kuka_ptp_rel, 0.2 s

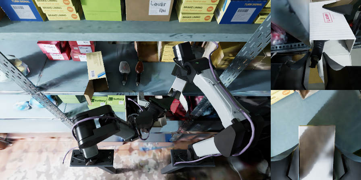R joints 19 84 82 -54 32 38, 349 -204 55, 62 -34 -70, -49 -87 0, 55. L joints -67 101 31 74 -34 -81, 235 -132 10, 84 -54 6, -12 -7 99, 24. Camera -119 41 679, 52 -1 -85, 0 -100 1

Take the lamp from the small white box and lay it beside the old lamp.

R: GRIP(15.3)
L: PTP_REL {A1 0.00, A2 -1.59, A3 0.34, A4 -2.21, A5 0.10, A6 0.14}
L: GRIP(0.0)
